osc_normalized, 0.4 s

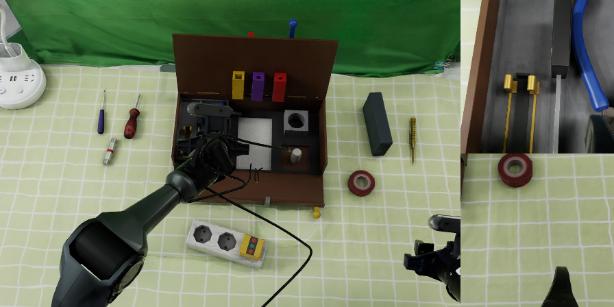R 249 -328 176, 57 1 -82, 1 -100 -1, 47. L 481 79 65, 57 7 -82, 3 -100 -6, 19. Camera 11 9 1027, 42 3 -91, 7 -100 0

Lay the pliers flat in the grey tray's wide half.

[0.000, 0.000, 0.000, 0.000, 0.000, 0.000, 0.03, 0.003, -0.001, -0.001, -0.009, -0.005, -0.001, 0.31]
